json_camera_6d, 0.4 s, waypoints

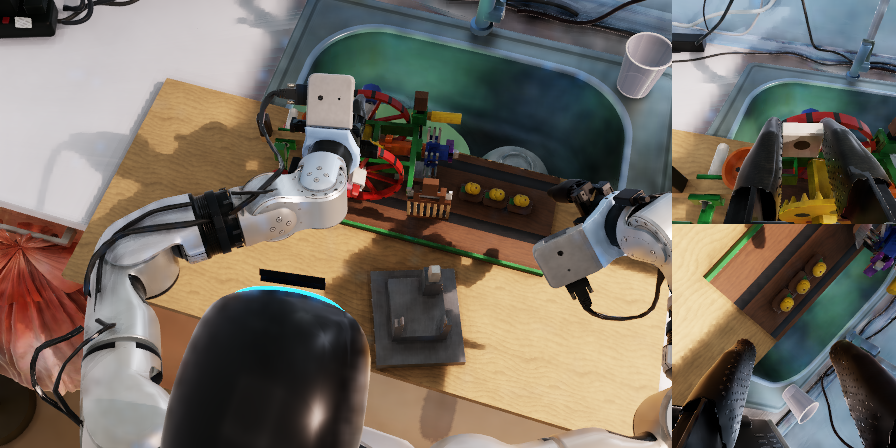R 260 -11 824, -23 -10 97, -52 -83 -21, 51. L 10 -145 875, 16 -69 71, 99 10 -13, 24. Camera 860, 0 -47 -88
{"right": {"position": [0.260, -0.011, 0.824], "rotation": [-0.824, 0.550, -0.141, -0.517, -0.829, -0.211], "gripper": 0.051}, "left": {"position": [0.010, -0.145, 0.875], "rotation": [-0.020, -0.721, -0.693, 0.986, 0.100, -0.132], "gripper": 0.024}}

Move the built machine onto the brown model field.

{"right": {"position": [0.260, -0.010, 0.824], "rotation": [-0.826, 0.547, -0.139, -0.516, -0.831, -0.208], "gripper": 0.052}, "left": {"position": [0.013, -0.144, 0.874], "rotation": [-0.001, -0.714, -0.700, 0.985, 0.120, -0.124], "gripper": 0.000}}
